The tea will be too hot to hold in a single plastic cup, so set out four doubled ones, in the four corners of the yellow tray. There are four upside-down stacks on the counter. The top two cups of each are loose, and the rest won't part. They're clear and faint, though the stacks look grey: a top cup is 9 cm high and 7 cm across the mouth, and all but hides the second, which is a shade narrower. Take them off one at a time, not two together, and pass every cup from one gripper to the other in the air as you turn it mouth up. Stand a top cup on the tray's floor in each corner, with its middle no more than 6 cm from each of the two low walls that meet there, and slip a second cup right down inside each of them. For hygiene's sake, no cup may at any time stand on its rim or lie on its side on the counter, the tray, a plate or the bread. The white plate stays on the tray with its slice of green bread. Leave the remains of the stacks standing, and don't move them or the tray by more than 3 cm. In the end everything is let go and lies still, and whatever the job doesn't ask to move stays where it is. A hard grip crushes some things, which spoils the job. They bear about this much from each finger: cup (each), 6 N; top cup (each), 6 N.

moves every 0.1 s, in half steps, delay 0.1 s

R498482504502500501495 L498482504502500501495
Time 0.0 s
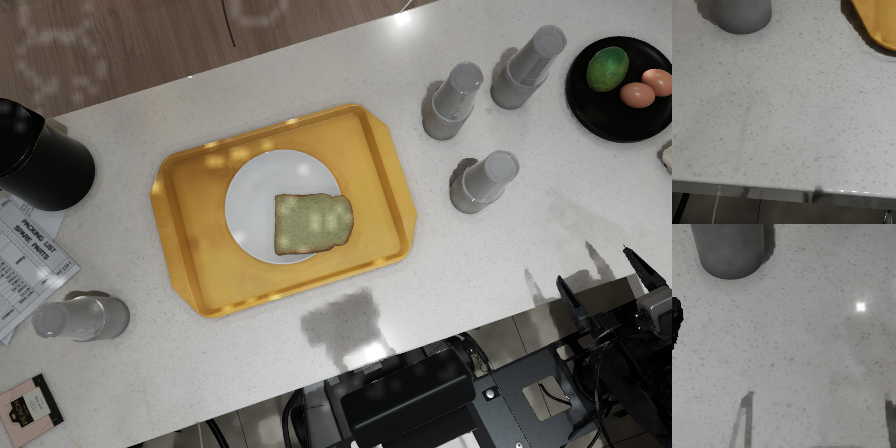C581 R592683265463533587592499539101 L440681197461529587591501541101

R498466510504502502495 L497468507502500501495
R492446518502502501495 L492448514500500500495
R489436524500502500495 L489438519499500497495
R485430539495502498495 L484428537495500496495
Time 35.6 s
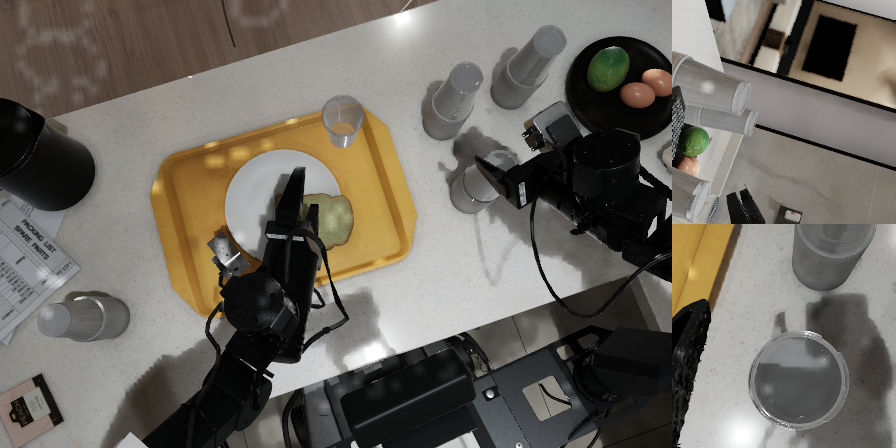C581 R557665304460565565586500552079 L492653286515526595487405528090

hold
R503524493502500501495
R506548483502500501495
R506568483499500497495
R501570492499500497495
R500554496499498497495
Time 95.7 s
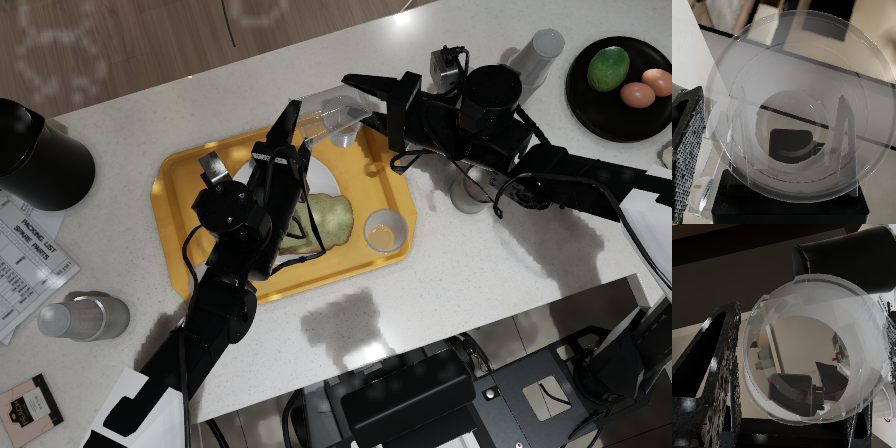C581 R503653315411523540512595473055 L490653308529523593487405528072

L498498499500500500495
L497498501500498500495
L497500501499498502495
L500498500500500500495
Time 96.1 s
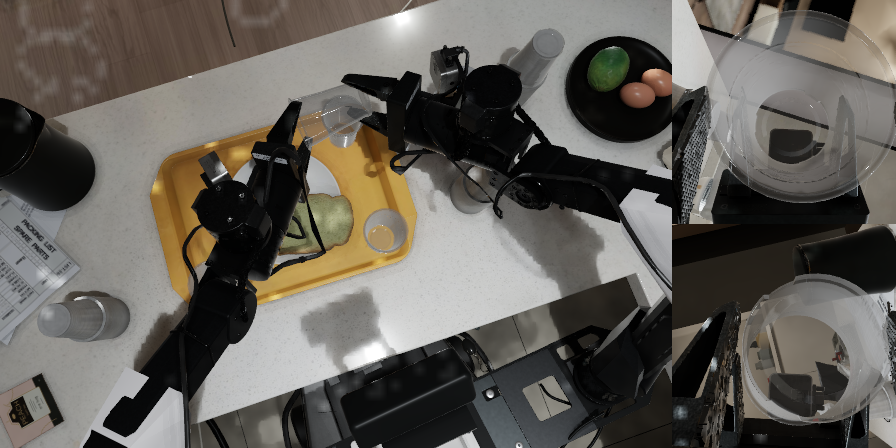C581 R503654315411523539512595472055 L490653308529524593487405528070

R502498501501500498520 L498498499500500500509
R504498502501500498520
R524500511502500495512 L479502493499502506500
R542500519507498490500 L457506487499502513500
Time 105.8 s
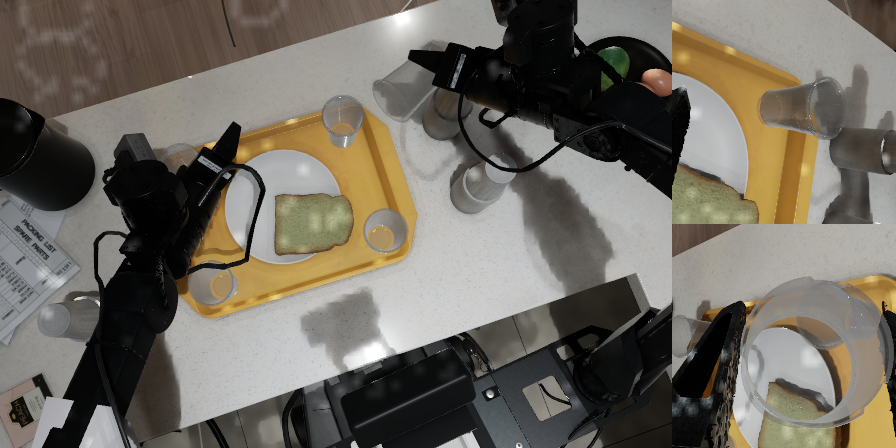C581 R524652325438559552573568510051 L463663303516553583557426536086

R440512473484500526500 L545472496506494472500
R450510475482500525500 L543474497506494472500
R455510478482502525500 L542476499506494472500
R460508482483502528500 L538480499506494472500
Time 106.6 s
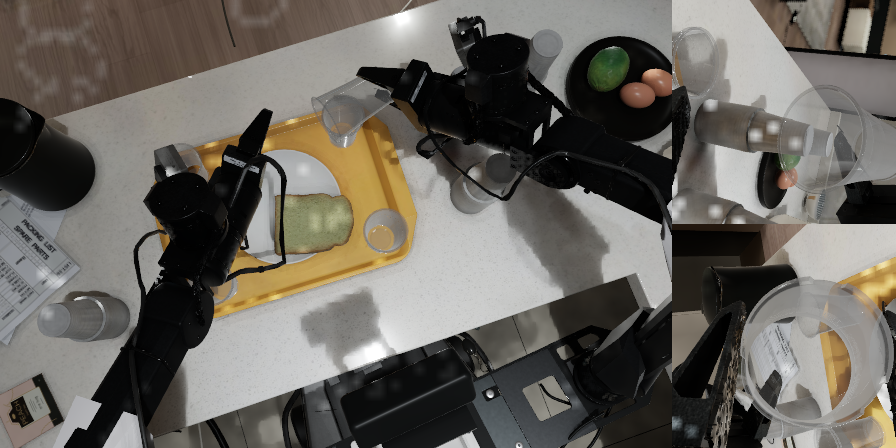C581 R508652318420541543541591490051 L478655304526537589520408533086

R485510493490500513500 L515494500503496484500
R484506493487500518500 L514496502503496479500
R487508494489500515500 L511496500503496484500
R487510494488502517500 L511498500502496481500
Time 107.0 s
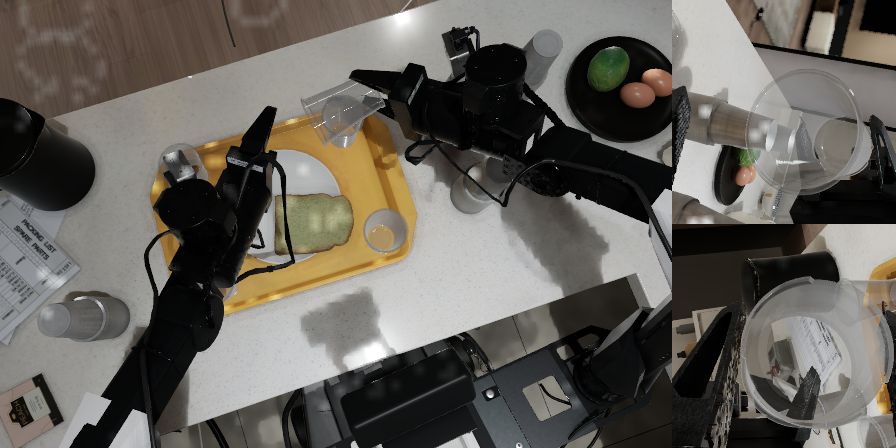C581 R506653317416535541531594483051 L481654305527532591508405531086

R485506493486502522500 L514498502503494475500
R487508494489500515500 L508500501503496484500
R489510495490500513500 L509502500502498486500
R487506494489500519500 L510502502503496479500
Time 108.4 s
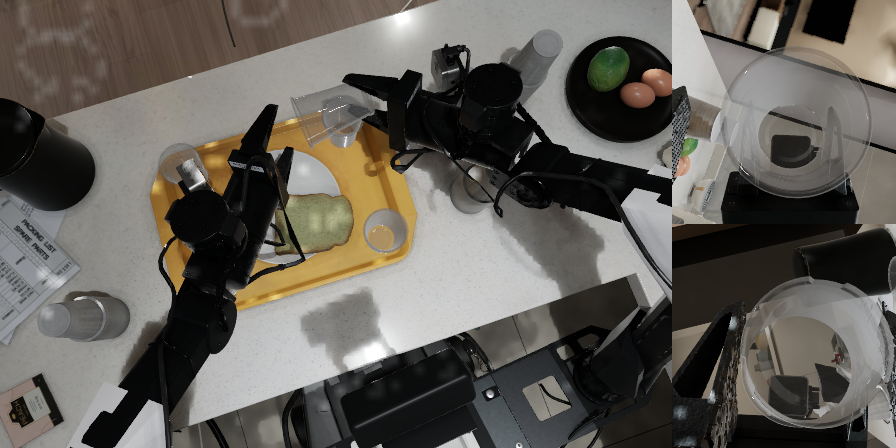C581 R503654316411524540513595472051 L483653305528523593488405528086

hold
hold
L513500506500500500495
L526498510500500500495
L535500514500500500495
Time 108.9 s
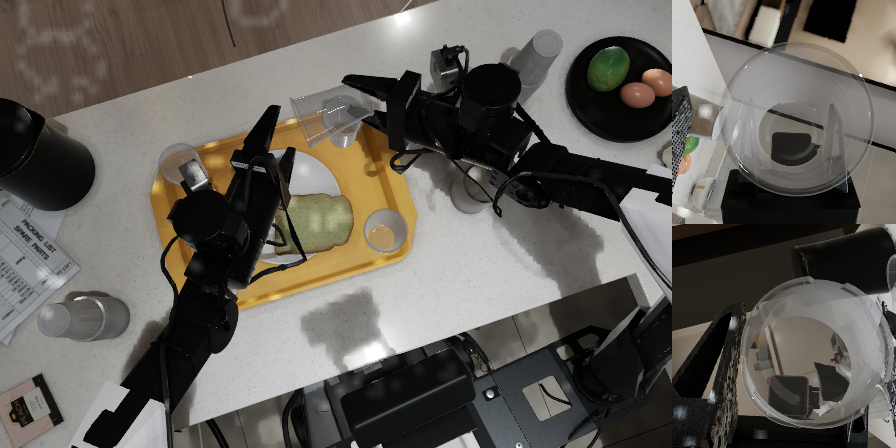C581 R503654316411524540513595472051 L486654306529524593488405528082

L537496516500500500495
L522498510500500500495
L509498504500500500495
L499496502500500500495
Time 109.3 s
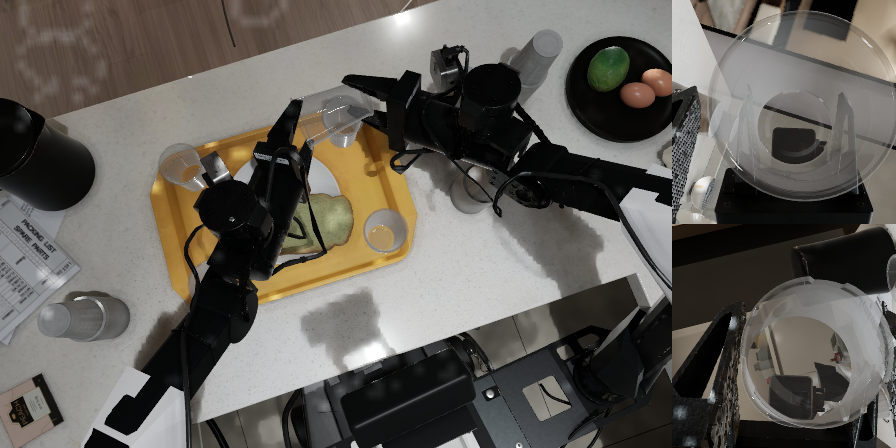C581 R503654316411524540513595472051 L490654308529524593488405528076

L499496502500500500495
L497496501500498500495
L497498501500498500495
L500498500500500500495
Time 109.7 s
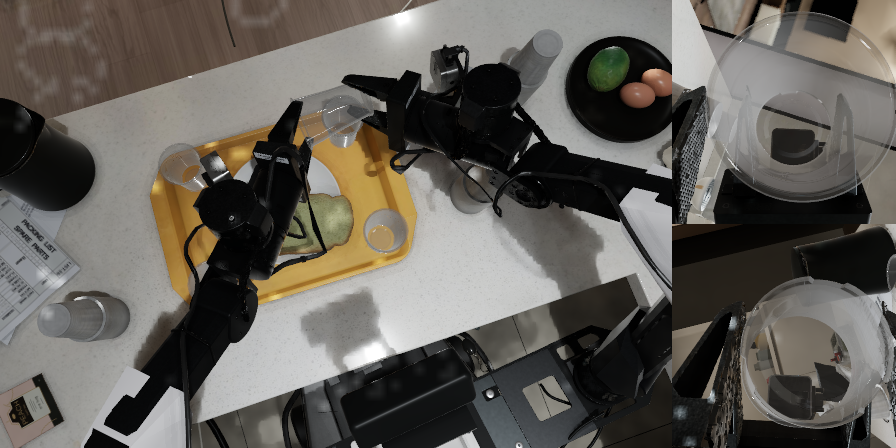C581 R503654316411524539513595472051 L490654308529524593488405528070

L500498500502500501495
L500498500500500500495
L500498500500500500495
L499496502500500500495
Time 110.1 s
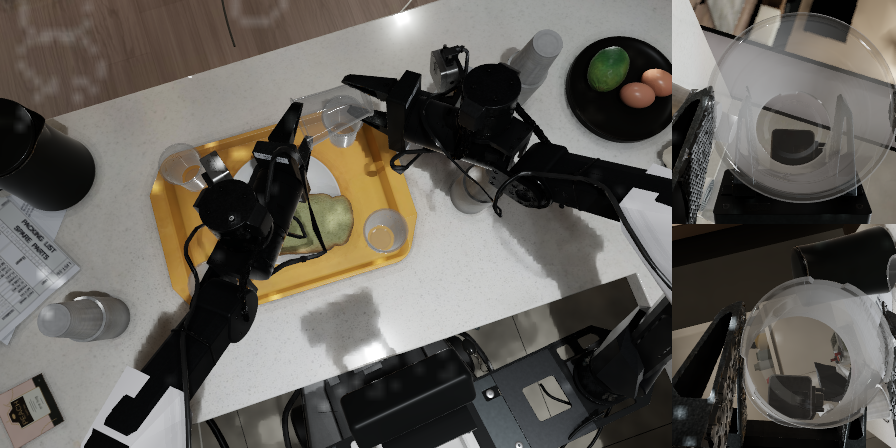C581 R503654316411524540513595472051 L490654308528524593488405528065

L499498502500500500495
R503500499500500500520 L497498501500498500509
R504500500500500500520
R524498506504498495511 L479500493499502506500
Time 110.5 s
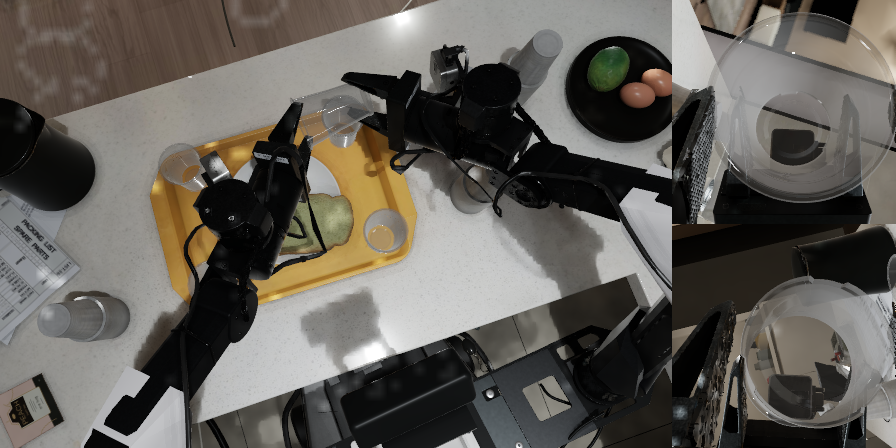C581 R503654315411524539513595472069 L490654308529524593487405528065

R540498509509498491500 L458500486500502511500
R554494507518496484500 L438502487496504523500
R555490499525492478500 L428496490496506533500
R555490494526494477531 L426498493495506535500
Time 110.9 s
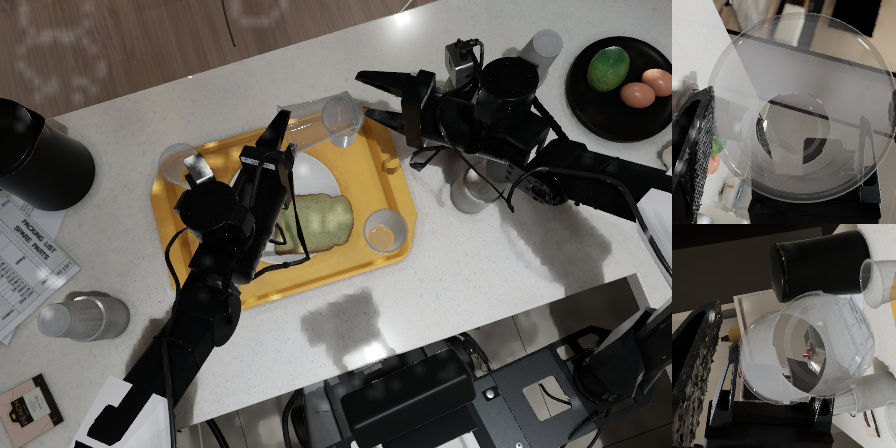C581 R510655316412529537525596484070 L482657305529532590504405532065

R555490490525494474531 L427496496497506536500
R553490484525492474518 L426496498497506536500
R552488482526492477500 L428498499495506535500
R551490479526492477500 L428500500495506535500
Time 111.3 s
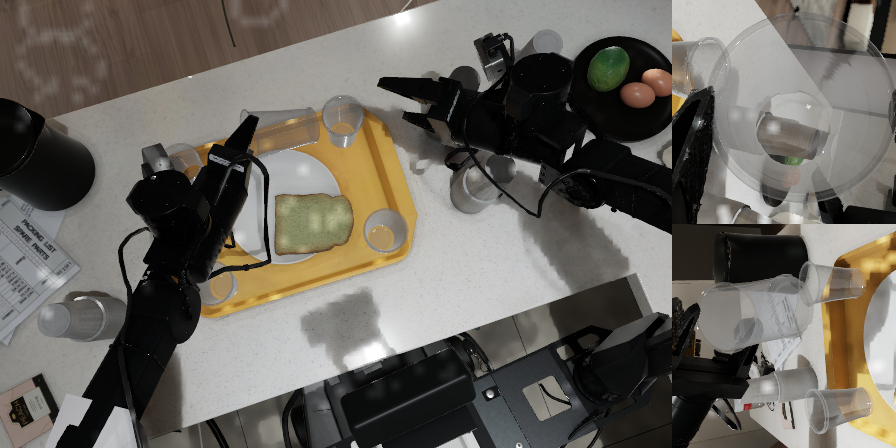C581 R520654313416538538543590504100 L470658304526543587530411535065

R552492477525492474500 L429502503495506535500
R550492476527492475500 L430506504495506535500
R550490476527492475500 L432508505495506535500
R549492474527492475500 L434516505495508535500
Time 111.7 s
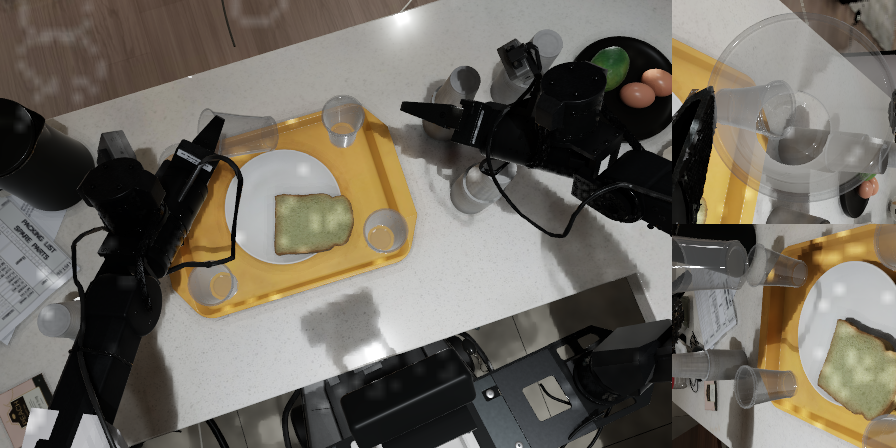C581 R529654308421546540558578524100 L457659304519551584554423534065

R548492476527494475500 L436516506495508535500
R545494474526494477500 L441516504493506534500
R543494473526492477500 L447514505493506536500
R538494473525492474500 L456514505494506537500
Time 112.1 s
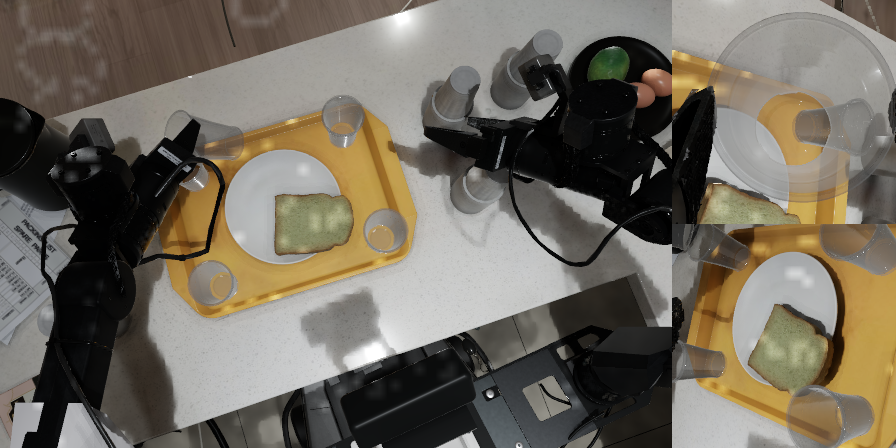C581 R537654304427552545569560542100 L447662305511558581574441532065

R533494475525492474500 L461514504495506535500
R526494477526490477500 L468516503493508534500
R523496478526490477500 L470514504493508534500
R515498485515494485500 L481508503497504521500
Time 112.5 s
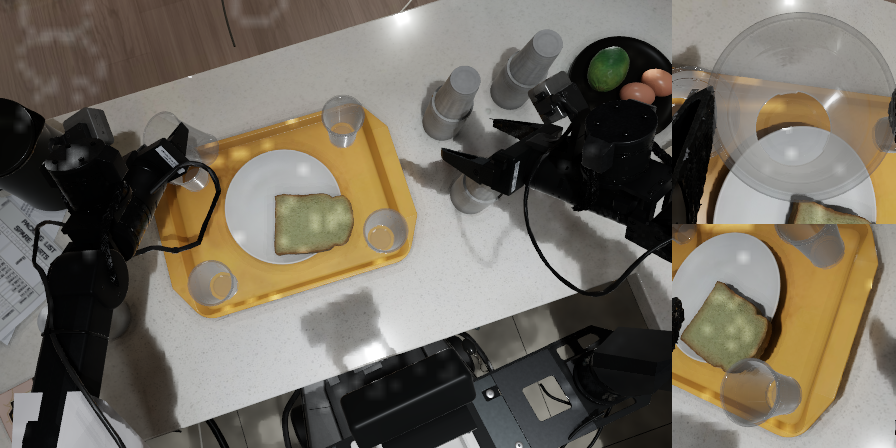C581 R543653301435556551575537555100 L441665306501563578588463529065

R513498486513494486500 L484506502497504521500
R514500489520492480500 L482508501496506529500
R510498487515492485500 L488508501497504521500
R510498487515492485500 L493510501496506523500
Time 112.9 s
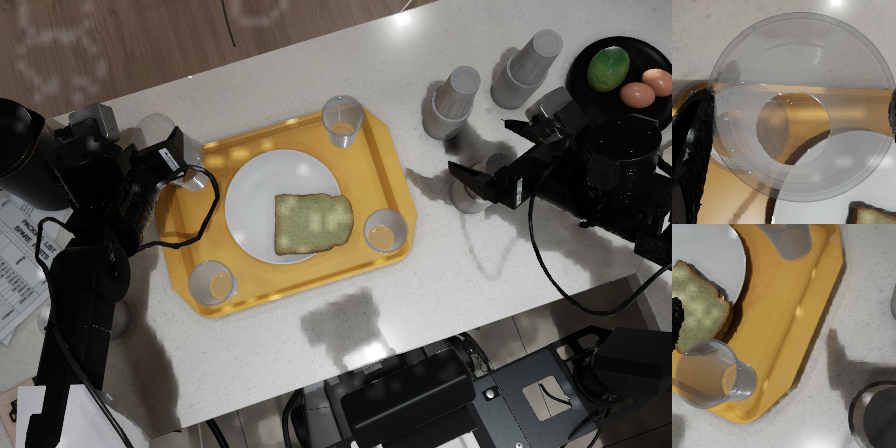C581 R545653299438557554575523562100 L438667306494564576593477527065

R514500489521492479500 L491510500495508531500
R509500489515494485500 L498508499495506520500
R507500490511494490500 L502510501497504516500
R509502491515494485500 L497510501496506523500
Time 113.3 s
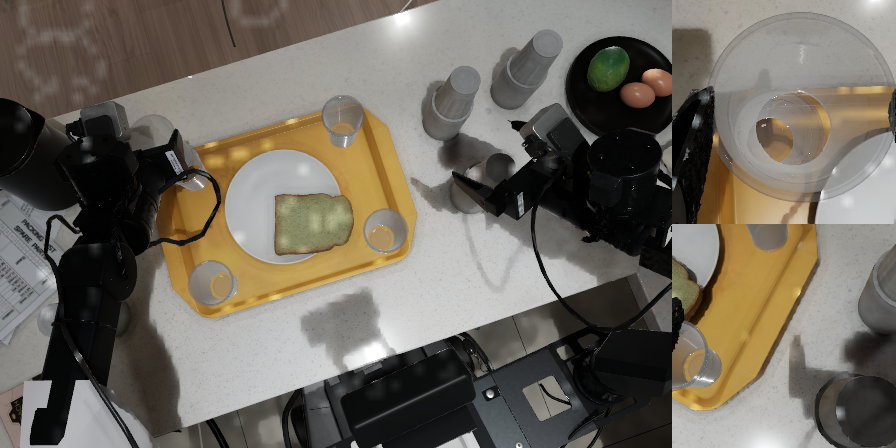C581 R547654298443558558574506567100 L436668306486564575597493524065

R505500494510498492500 L503508499496504514500
R501498494
hold
hold
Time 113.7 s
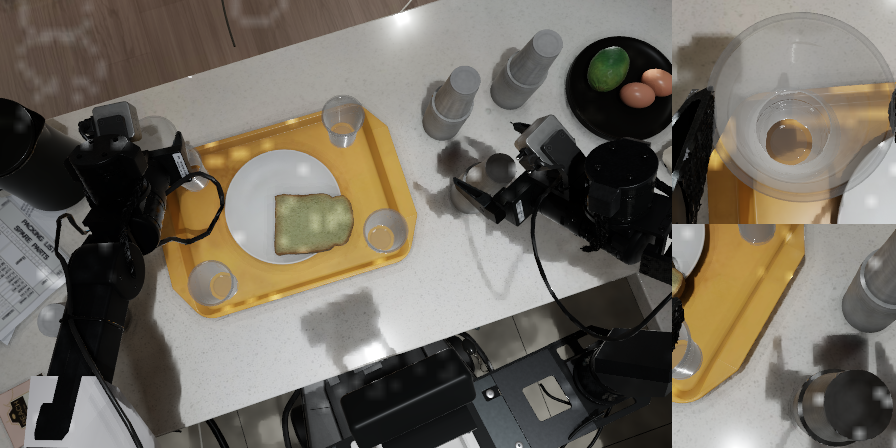C581 R547654297445558560573500568100 L437669306483564575597499522065

hold
hold
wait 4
L501514498
L503530497
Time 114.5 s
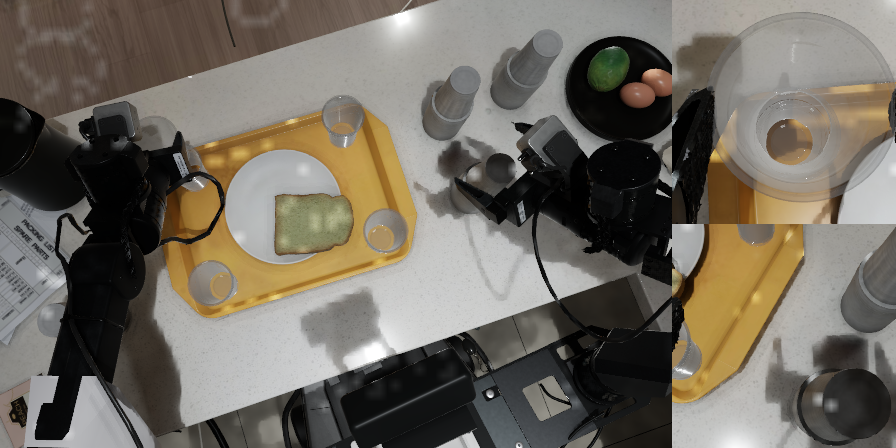C581 R548654297445557560574500568100 L437670306483564575597499523065

L502556495
L502564495
L499548493
L495538496
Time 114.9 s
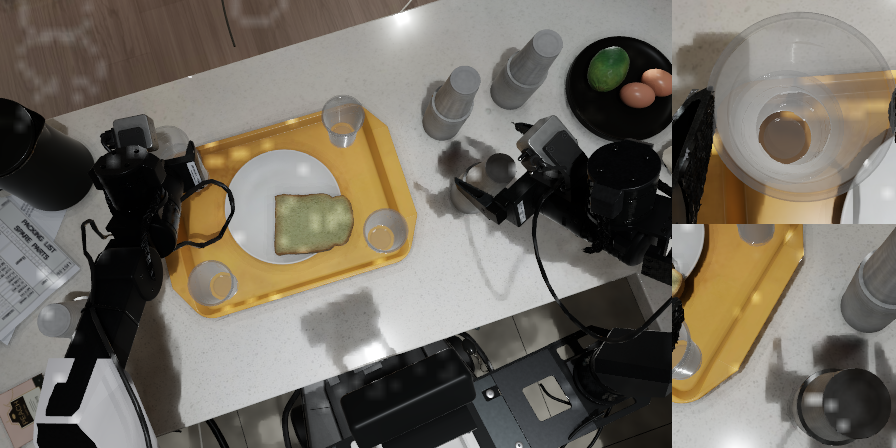C581 R548654297444557560574500568100 L438681306483565574597500522065

L494536499
L495536498
L495534498
L495528498
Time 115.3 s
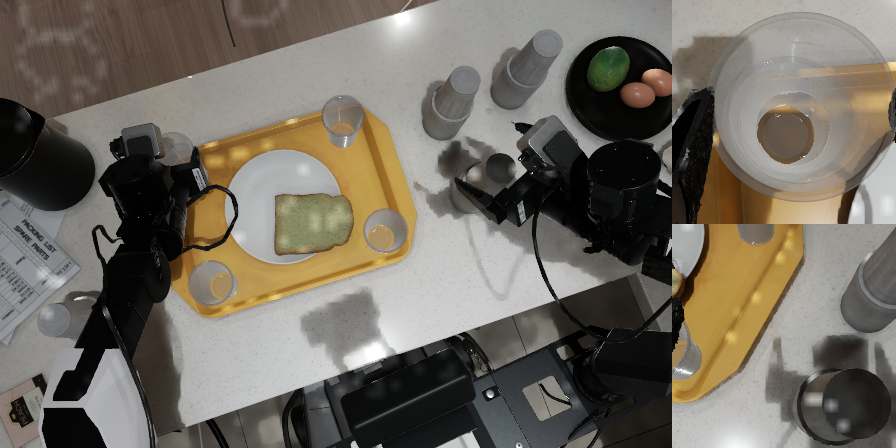C581 R548654297445557560574500568100 L438686306483564575597500522065

L495522498
L495518498
L495518498
L494516499
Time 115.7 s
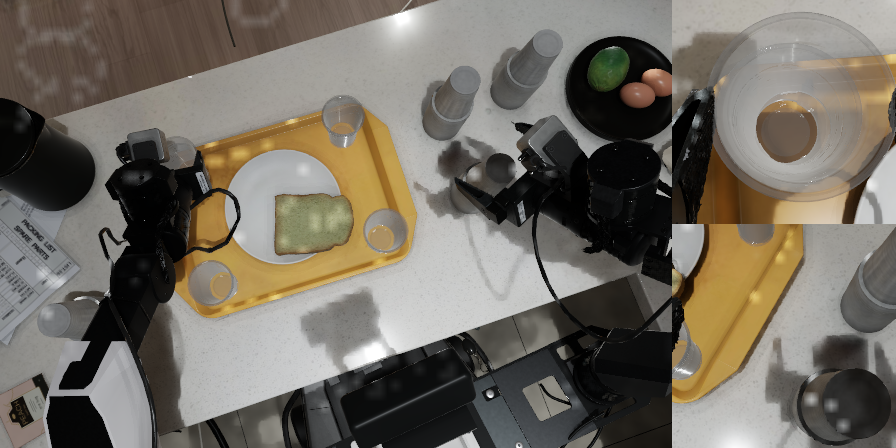C581 R548654297445557560574500568100 L438690306483564575597500523065

L496514500
L496514500
L496510498
L495506498
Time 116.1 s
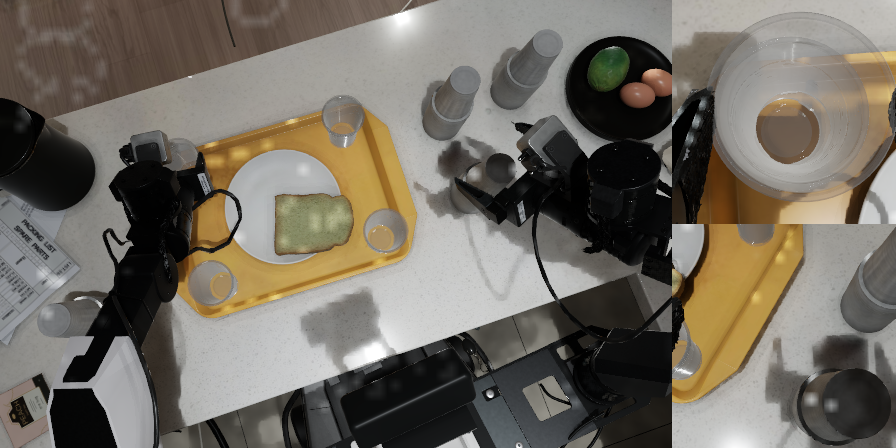C581 R548654297445557560574500568100 L438692306483564575597500522065

L495502498
L494500499
L494500499
L494500499
L494500499
L494500499
L494500499
hold
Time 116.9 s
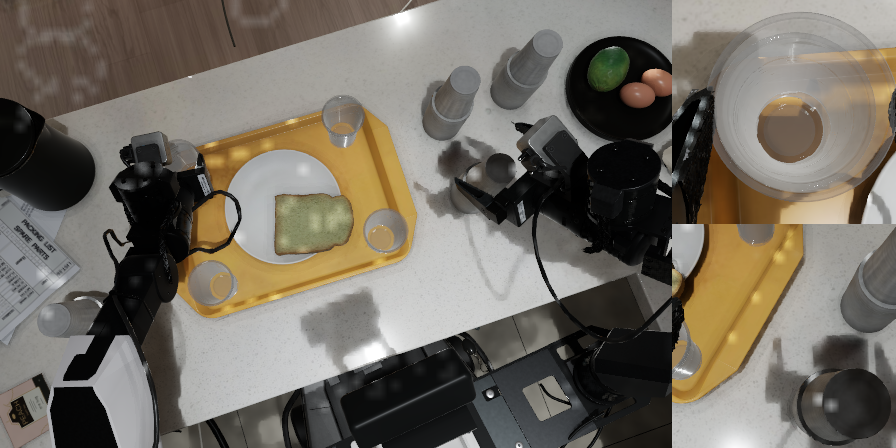C581 R548654297445557560574500568100 L438692306483565574597500523065

hold
hold
hold
L500500500500500500519
L500498500502500501519
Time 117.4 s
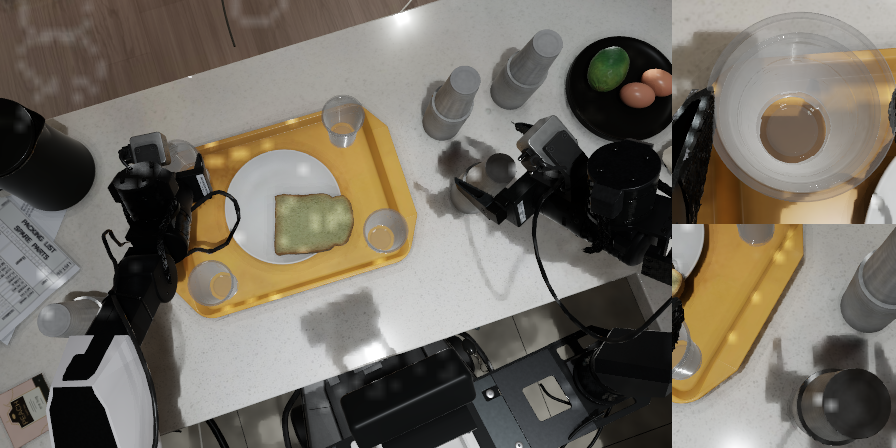C581 R548654297445557560574500568100 L437693306483565574597500523073

L500498500502500501510
hold
hold
hold
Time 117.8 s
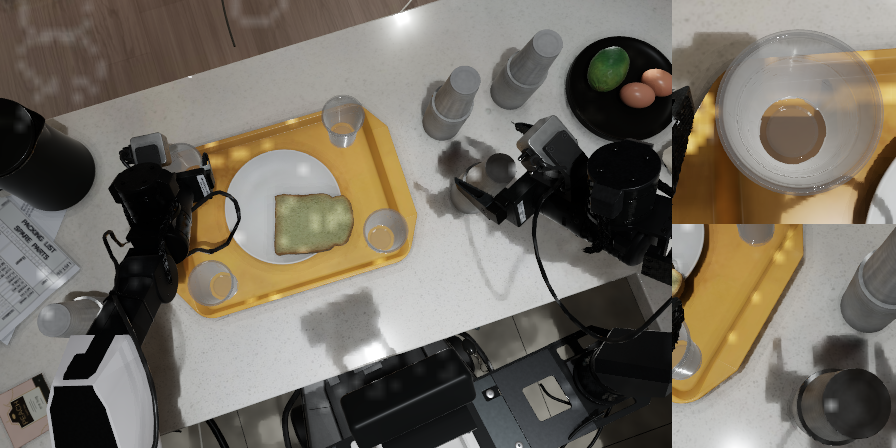C581 R548654297445557560574500568100 L437693306483564575597500522083

L500480500
L500462500
L503430499500500500518
L503402499503500499518
L506392496504500500510
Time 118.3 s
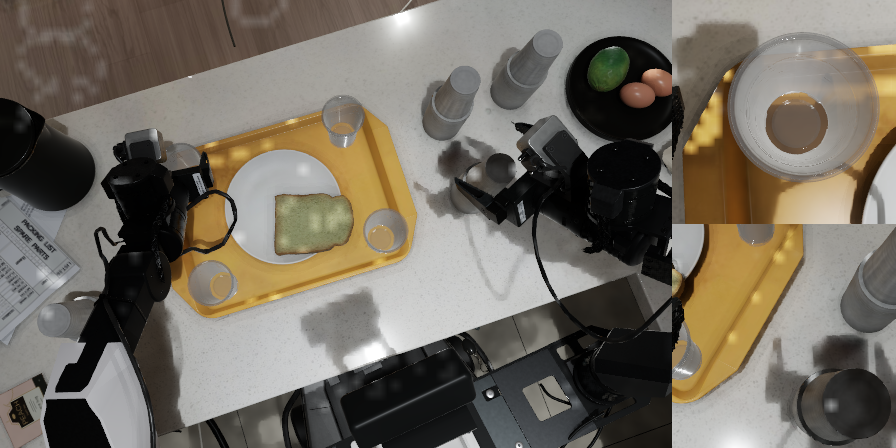C581 R548654297445557560574500568100 L437684305483567573598501522099

L507396490
L508420488
L507438490
L504468495
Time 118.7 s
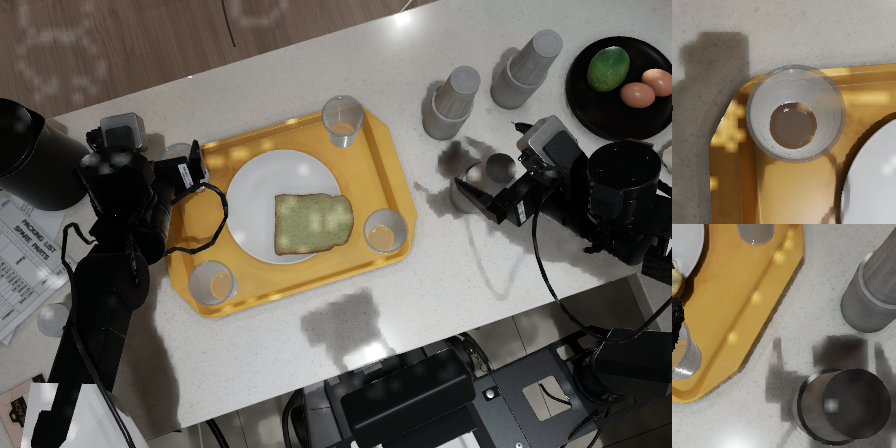C581 R548654297445557560574500568100 L438669302483565574598501522100

L504488500
L504496500
L504498500
L504498500
L504498500
L504498500
L504498500
L504498502
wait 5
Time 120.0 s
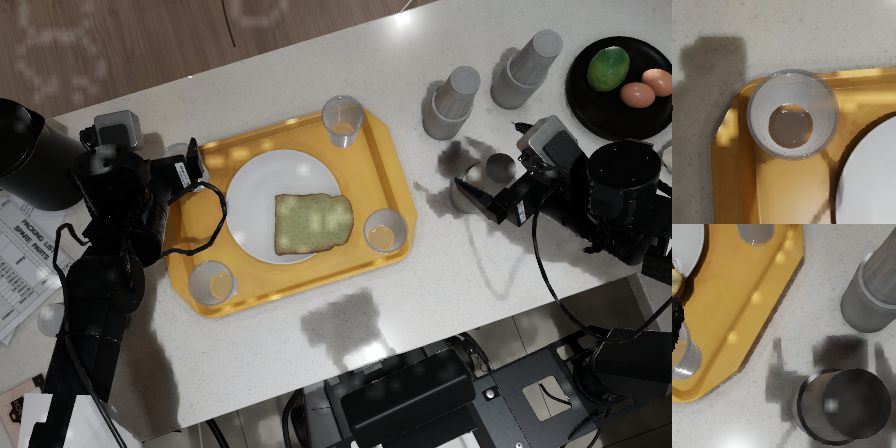C581 R548654297445557560574500568100 L438667302483565574598501522100

hold
hold
hold
hold
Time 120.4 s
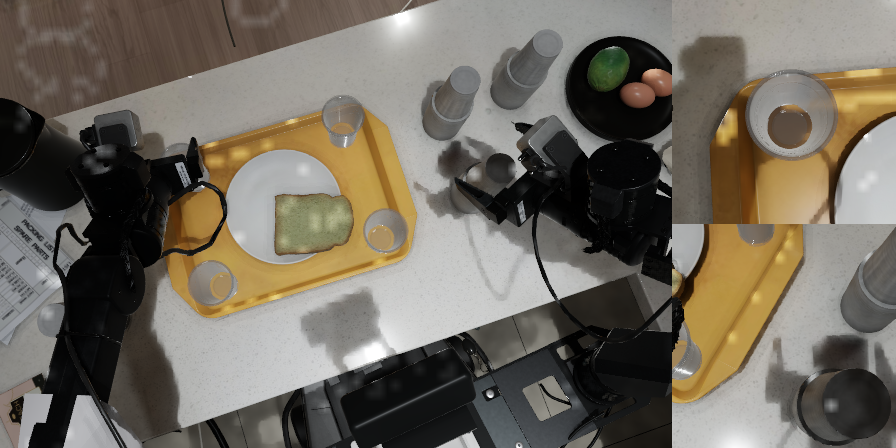C581 R548654297445557560574500568100 L438667302483565574598500522100

hold
hold
hold
hold
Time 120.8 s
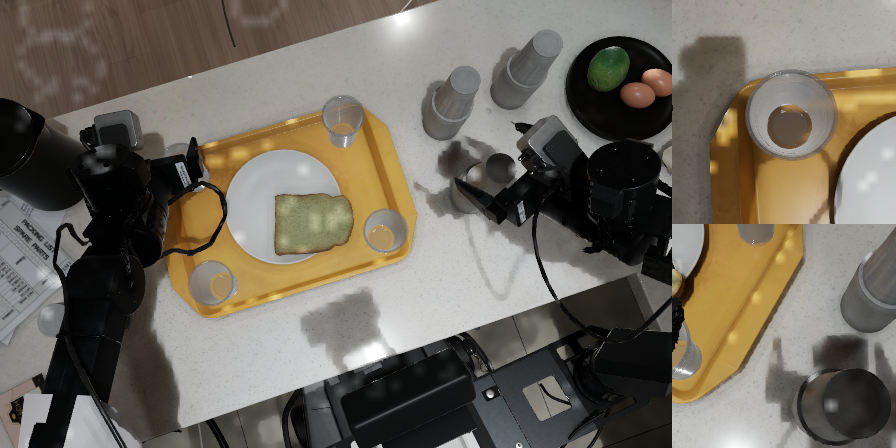C581 R548654297445557560574500568100 L438667302483565574598500522100

done
